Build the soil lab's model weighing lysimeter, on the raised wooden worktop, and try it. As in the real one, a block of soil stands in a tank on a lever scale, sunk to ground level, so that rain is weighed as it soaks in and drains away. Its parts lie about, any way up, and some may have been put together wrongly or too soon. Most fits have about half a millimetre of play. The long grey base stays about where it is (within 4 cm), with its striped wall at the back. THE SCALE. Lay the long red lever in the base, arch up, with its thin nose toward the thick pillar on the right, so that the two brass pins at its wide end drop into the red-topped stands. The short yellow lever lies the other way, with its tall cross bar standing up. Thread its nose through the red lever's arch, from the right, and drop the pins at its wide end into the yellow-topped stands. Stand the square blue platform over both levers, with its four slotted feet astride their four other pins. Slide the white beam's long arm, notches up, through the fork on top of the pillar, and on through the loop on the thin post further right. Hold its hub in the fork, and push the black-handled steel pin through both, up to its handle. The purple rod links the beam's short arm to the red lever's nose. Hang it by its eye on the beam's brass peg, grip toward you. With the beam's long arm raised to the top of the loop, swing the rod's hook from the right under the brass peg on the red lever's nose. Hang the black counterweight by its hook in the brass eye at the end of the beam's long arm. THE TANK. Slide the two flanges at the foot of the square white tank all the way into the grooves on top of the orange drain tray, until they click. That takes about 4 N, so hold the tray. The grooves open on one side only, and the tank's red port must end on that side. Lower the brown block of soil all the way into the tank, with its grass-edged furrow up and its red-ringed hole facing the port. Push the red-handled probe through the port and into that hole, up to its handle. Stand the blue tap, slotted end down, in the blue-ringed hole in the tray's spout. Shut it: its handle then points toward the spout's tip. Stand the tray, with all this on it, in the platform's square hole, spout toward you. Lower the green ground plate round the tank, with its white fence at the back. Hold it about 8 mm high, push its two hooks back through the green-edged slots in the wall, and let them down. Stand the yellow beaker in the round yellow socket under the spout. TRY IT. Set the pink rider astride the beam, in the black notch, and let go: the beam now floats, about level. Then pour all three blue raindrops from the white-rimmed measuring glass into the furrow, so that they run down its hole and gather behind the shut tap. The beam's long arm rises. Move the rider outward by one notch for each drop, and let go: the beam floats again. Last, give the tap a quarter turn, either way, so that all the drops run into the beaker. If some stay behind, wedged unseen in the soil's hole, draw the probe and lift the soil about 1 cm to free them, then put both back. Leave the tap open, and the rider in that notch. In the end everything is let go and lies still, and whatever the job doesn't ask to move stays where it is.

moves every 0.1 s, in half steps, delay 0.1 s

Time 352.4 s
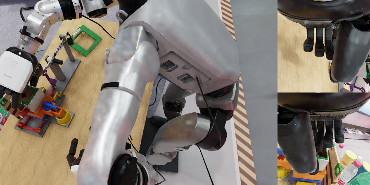C561 R411643329484599501466496406066e467601383 L462656294457508590578453541057e489578261

hold
hold
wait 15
R500500500500500498534
R500500500500500498534
R502488500500500500525
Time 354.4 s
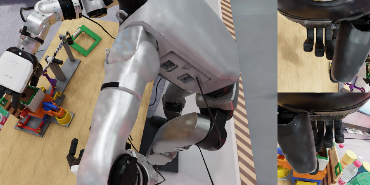C561 R412644329485599502467497406083e467601383 L462656294457508590578453541057e489578261

R497470496498500502507
R499450494
R499442496
R501432520499502506500
R502426548502506512500
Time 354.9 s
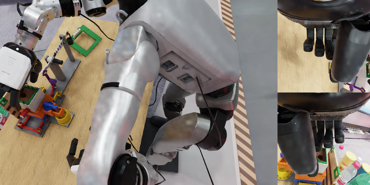C561 R412636330485599503467498406086e467600386 L462656294457508590578453541057e489578261

R507436566501506516496
R511452569501504516500
R512464571502504514500
R514472573502504514500
R516480574500504514500
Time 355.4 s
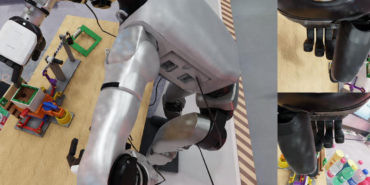C561 R415628347476597507463498407086e473601396 L462656294457508590578453541057e489578261

R517484576500506514500
R514482575500504514500
R514480575500504514500
R515484577500504514500
R515484579500504514494
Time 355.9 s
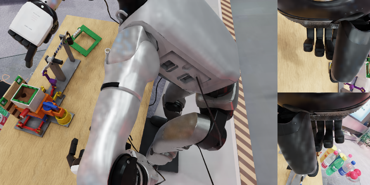C561 R420627364468594511460498408086e483601408 L462656294457508590578453541057e489578261

R513482581500506514494
R510482584502506514500
R510484587505506515500
R511484589505506515500
R509484592505508515500
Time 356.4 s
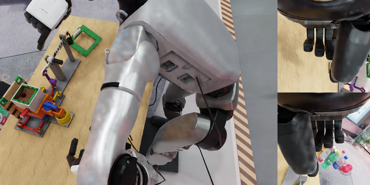C561 R425626380462591513459496409082e495598415 L462656294457508590578453541057e489578261

R509482592505508515495
R510484596505510515495
R510486598506510513500
R512492599506510513500
R516500599506510511500
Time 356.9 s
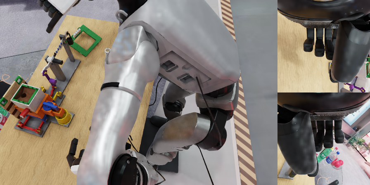C561 R429623397453587516458494410078e505598417 L462656294457508590578453541057e489578261

R519506600506510511500
R518520594506510513495
R519534590508510513495e554486505
R516538585509510515500e551484504
R510542575509508517500
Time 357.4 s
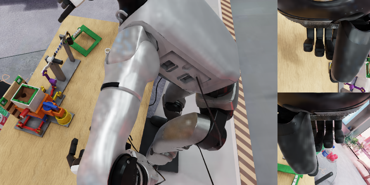C561 R435631414449584520453493412073e513598417 L462656294457508590578453541057e489578261

R507550566507506519500
R515564556508506511500
R516570536509504507500
R511566516507504503500
R511564506
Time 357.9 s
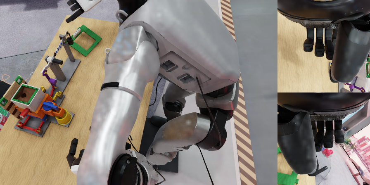C561 R436643421441577525451490414073e518599416 L462656294457508590578453541057e489578261

R511548506
R509538503
R508532499
R508532497e499492504
R508530501e497488507
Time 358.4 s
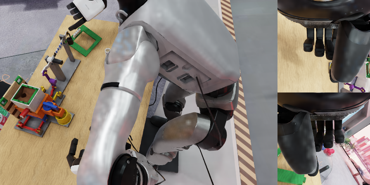C561 R437649419441577525451491413073e518600415 L462656294457508590578453541057e489578261

R507524503
R507522503
R507522505
R507522503
R509520507e495484509
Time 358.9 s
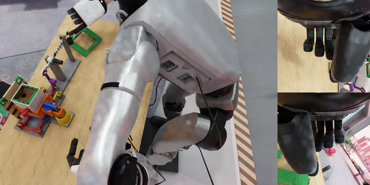C561 R436652417441577524451489414073e517600415 L462656294457508590578453541057e489578261

R510516511e496480511
R508508511
R510508511
R508506513
R508506513
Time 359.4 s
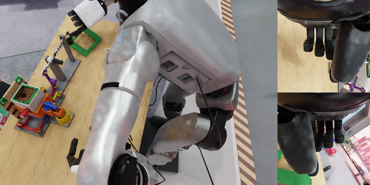C561 R437654417441577525451491413073e516599416 L462656294457508590578453541057e489578261

R506504511
R505504507
R505502503
hold
hold
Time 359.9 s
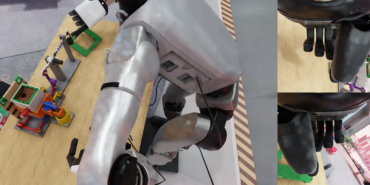C561 R438654419442577527450493414073e516599416 L462656294457508590578453541057e489578261

hold
hold
R492506499500500502495
R488514498498500502495
R486526500
R494536501
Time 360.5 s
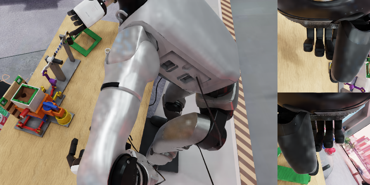C561 R435655418440576526450490414068e514600416 L462656294457508590578453541057e489578261

R500530500e478502502
R502528500e480496503
R500522498
R496522499
R498518498
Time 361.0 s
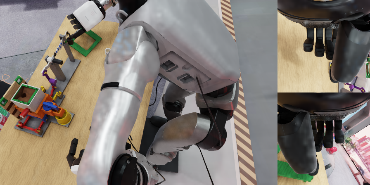C561 R434659419441576526450491414068e510601415 L462656294457508590578453541057e489578261

R498520498
R498522498
R500518498e484498501
R504512497e490492504
R504508497
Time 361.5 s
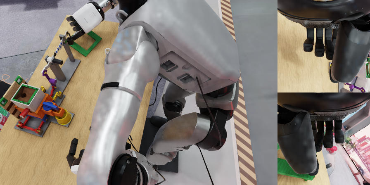C561 R433662419441577526451491413068e507603415 L462656294457508590578453541057e489578261

R501506496
hold
hold
hold
hold
